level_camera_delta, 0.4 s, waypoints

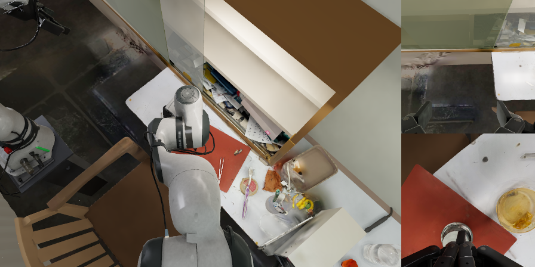R -35 1068 370, 0 100 0, -10 0 100, 0. L -441 726 623, 34 89 31, 66 0 -75, 89. Camera 1116, 0 94 33, 100 0 0

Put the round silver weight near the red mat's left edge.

R499502500500500500500
